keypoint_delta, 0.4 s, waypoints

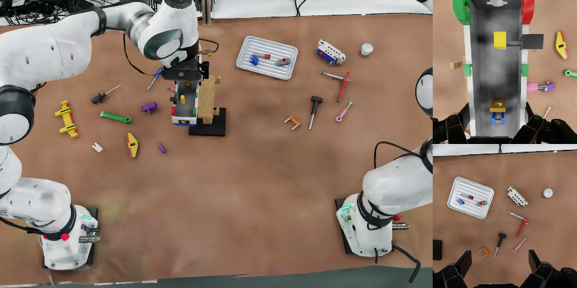R 466 752 883, -4 100 8, 100 3 4, 87. L -93 927 674, 0 100 2, -100 0 5, 77. Camera 1221, 0 90 43, 100 0 0

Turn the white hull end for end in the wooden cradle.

L555502503539501494460501499
